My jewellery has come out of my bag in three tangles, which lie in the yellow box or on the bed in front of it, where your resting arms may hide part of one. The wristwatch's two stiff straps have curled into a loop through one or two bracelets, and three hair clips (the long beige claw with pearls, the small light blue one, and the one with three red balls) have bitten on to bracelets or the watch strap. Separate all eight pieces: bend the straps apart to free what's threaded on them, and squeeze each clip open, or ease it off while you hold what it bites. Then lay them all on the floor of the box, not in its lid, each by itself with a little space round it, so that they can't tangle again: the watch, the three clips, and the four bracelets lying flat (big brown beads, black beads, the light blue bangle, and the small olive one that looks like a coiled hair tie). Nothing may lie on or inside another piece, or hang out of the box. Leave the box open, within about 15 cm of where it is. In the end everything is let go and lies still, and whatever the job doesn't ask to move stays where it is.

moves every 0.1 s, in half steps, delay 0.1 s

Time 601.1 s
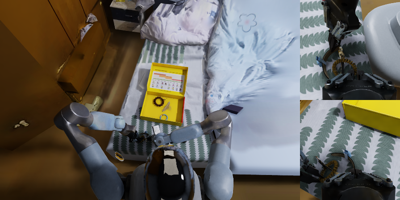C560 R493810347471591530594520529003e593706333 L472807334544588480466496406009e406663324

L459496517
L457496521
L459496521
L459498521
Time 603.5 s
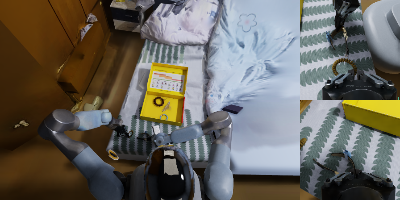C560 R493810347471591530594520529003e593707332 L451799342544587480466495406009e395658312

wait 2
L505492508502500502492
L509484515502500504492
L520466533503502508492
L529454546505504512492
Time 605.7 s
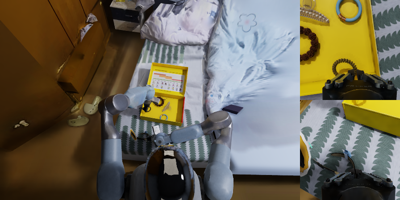C560 R493810347471591530594520529003e593707332 L484804396495600496458494409009e447674342

L502524500
L500516502
L502508504500502500514e490518501
L502506502500502500513e490516501
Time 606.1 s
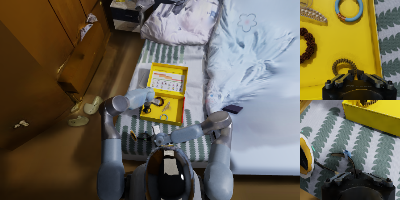C560 R493810347471591530594520529003e593707332 L484808396495600496458494409009e446679343

L504504498500498498510
hold
hold
hold
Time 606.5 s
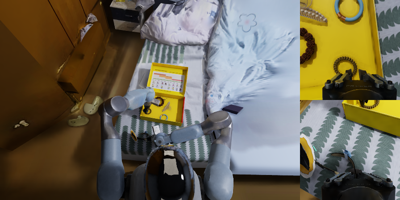C560 R493810347471591530594520529003e594707332 L484809396495600496459494409019e445680343

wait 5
R500494500500496500498 L502490500
R498488500500490500498 L502480500
R500486500500480502498 L502454502498500496500
R502488502502470502498 L502434504493500490500e461480491
R510492503502460500498 L502408498487502481517e437476485
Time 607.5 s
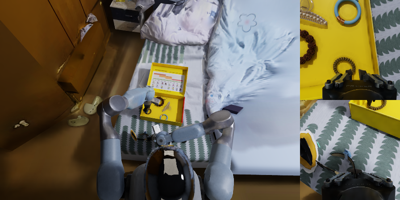C560 R493809347467591526590521539003e596704332 L484804395497600493458493409019e442678342

R508494501500454498498 L507396487482502471517
R513496509502452498498e525468492 L496424452477502466512
R511498511502450500498e522472492 L488460417475504464505
R515500507500452500498 L480490387471504464500
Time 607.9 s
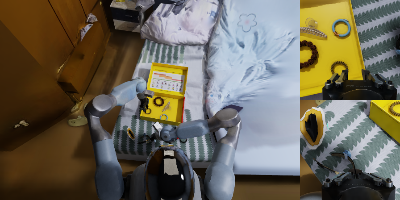C560 R493808346460591513570521568003e600697331 L484787389518596479455489412033e427674338

R513498509502450500498 L485496379471504462500e396536455
R515498511502450500498 L483502377471504464500e406546453
R513498511502452498498e469444518 L483504379471504464500
R511498509502456498498e457444521 L489518401476504470500
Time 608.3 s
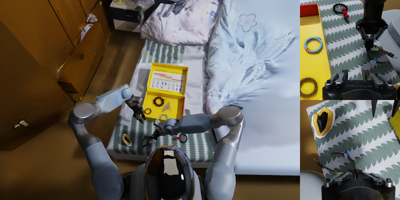C560 R494808346457590499543522587003e601691331 L480787369539584462450485415034e409679330

R509498511504458500498 L488534419478504474500
R511500511502468500498 L491538438482502479500
R507500510502474498498 L489540457487500485500
R503498508502480500498e471476510 L492528473491500489500
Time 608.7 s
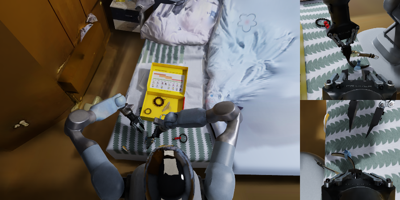C560 R496808346460590487516521596003e594683334 L478792351553568449444483419034e401689325

R502498506502486500498e477480508 L495520482493500492500
R504500506502494498498 L496508494
R500498504
R498496502
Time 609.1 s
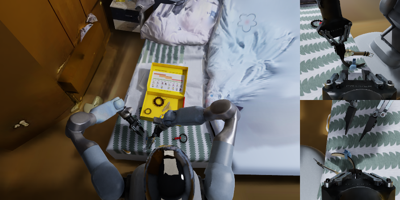C560 R496808347462591483506520598003e590680336 L477796347557562446443482420034e401693324

R498496502
hold
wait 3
L510516493504498494500
L517528487507496489500
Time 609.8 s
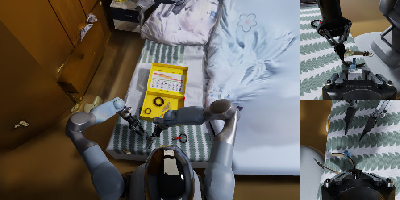C560 R496808347462591484506520598003e590679336 L477796348558562447443484419034e400694324

L516534475505496490500
L514526477503498490500
L511518483501500492500
L511514487
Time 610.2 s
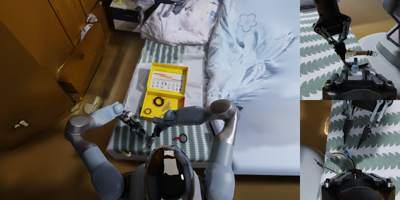C560 R496808347462591484506520598003e590679336 L480802345563560451444491418034e399697322

L511512491
L511510489
L513510487
L513512487
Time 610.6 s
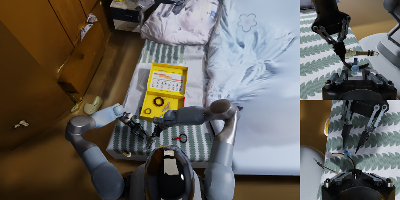C560 R496808347462591484506520598003e590679336 L481804344564559451444492417034e399698322

L513512487
L507508489
L503506492500500502466
L502504494500500502466
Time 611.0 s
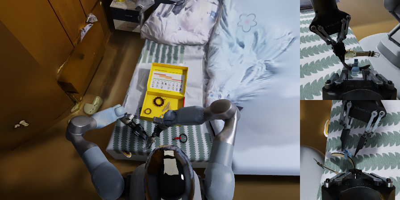C560 R496808347462591484506520598003e590679336 L483805342564559451444492417030e399699322

L502500494498500500475
L502500498500500500480
L502500498500500500480
L502500500500500500480
L500500500
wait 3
L500486502
L500472502
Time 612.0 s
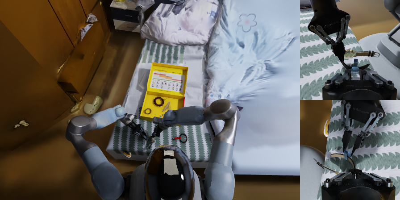C560 R496808347462591483506520598003e590679336 L483806342564559451444492417021e399699322

R502500500 L502462504
L502460506
L502474506
R502498500 L498478506
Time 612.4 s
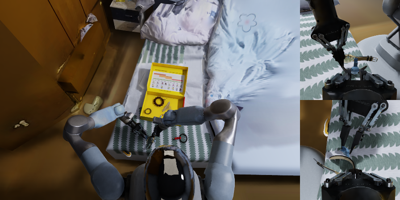C560 R496808347462591484506520598003e590679336 L483799342564559451444492417021e397696321

L492480505
L493480509
L496488506
L494492506
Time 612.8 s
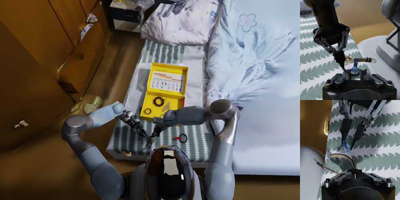C560 R496808347462591484506520598003e590679336 L482796343564559451444492417021e396694320

L492492507
R500498500 L489490511
L489490513
L489492513
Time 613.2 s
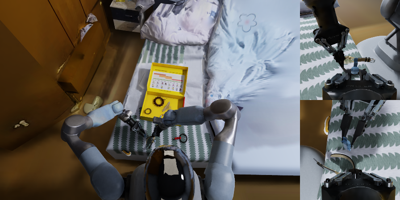C560 R496807347462591484506520598003e590679336 L481795344564559451444491418021e396693320

L495496508
L496498504
hold
hold
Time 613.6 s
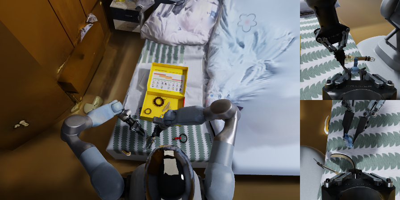C560 R496807347462591484506520598003e590679336 L480794345564559451444492417021e396693320

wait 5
R500488500 L501494510502502504490
R500476500 L501488518506502506490
R498448502 L507474538513506511490
R496426500500498502498 L509466547517508515490
R505402514502496504498 L515456573524510522490
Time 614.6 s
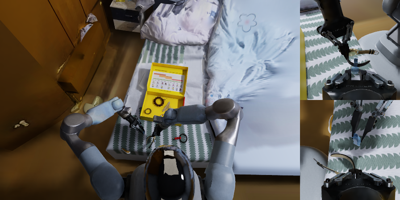C560 R497800347462591483506521598003e592674334 L479791351559566453443493418021e398689321

R518392523 L515456589528512526490
R547426563502496502498 L520466607530514528490
R569466589e517472483 L517484617530512528490
R590496610504502500498 L517494619530510528490
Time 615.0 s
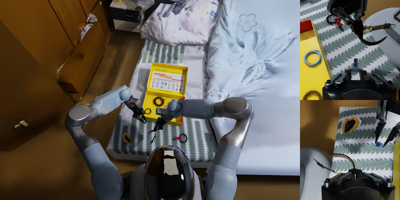C560 R502783354461590481501521598003e597663330 L482784369541584464437497423021e407680328

R590500612 L513498621530510528490
R590502610502500500498 L513500621528510530490e587496542
R590504612502500500498 L513502621528510530490e589504538
R590506612504500500498e507542508 L519502617528510526490
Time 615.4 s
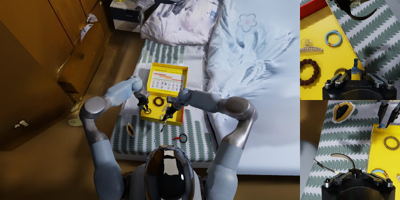C560 R520783374460590481500520598003e599664329 L485783393519596481430499428021e425677337

R588504610e501550512 L514502613528510526490
R582502606502502502498 L509516602528510526490
R582502606502500502498 L508528588528508526490
R569528587 L502554552524508524490
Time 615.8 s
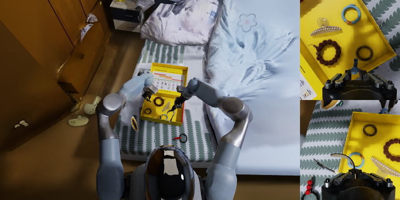C560 R537783393460590481498520598003e598673331 L488784415500600501425500434021e442678342

R558554574504502500498 L500572526522508522490e532548506
R533574540 L498578504515506519490e516556505
R513578519502500500498 L513576487511506513490
R502570506 L511562489509506511490
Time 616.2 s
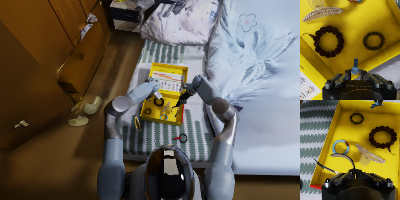C560 R546794405459590482497519598003e591687335 L488796422485597517422499437021e450686344

R500562502 L503556490509506511490
R502548504e490548499 L500546494505504508490e502540498
R500538502e492542497 L503538492e498544498
R496524502 L506528494
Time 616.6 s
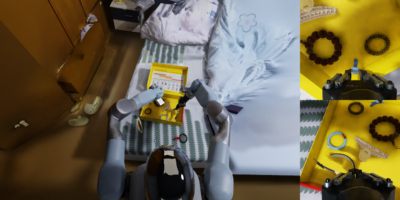C560 R547804405460590481496519598003e588696336 L488804421478595523420496440021e453692344

R496518500 L498518498
R498510502502498500514 L500510498500500500514
R498504502502498500513 L502504498500500500513
R498502502500500500510 L502502498500500500511
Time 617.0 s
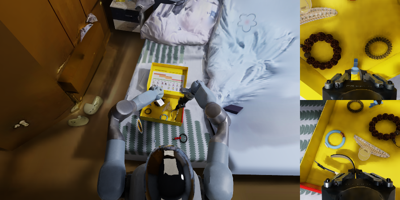C560 R546808405460590482496518598009e587700336 L489808421479595522420496440024e452695343

L502504498500500498505
L502504498
hold
hold
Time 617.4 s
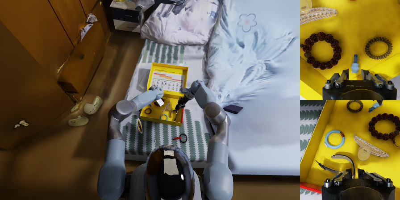C560 R546808405460590482496518598015e587700336 L489808421480595522420497440031e452695343

hold
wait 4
R502490500 L502488498
R506482502 L504476496
R512458505 L508446495498492496500
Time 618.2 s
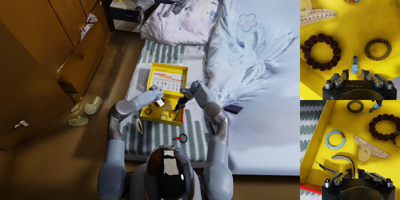C560 R546807405459590482496518598015e587699336 L489808420480596522420497440031e451695343

R519442507 L509424491493486488500
R524420502504500500500 L523404480488476479500e452470498
R530408496 L529398464486468473500e445474494
R524430450502500500508 L559434431486468471500
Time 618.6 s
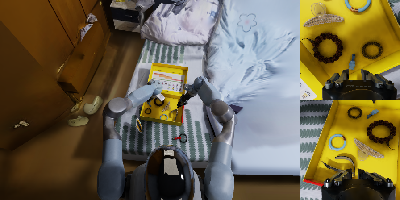C560 R550794406459590483497517598015e594690334 L491793415487598512430500429031e445689343

R517462408502502500508 L571470405486472475500
R511488371500500500506e617446423 L578496384484478477500
R500496366e604468420 L574498384484478477500
R490494368500496504500 L574500384484476477500
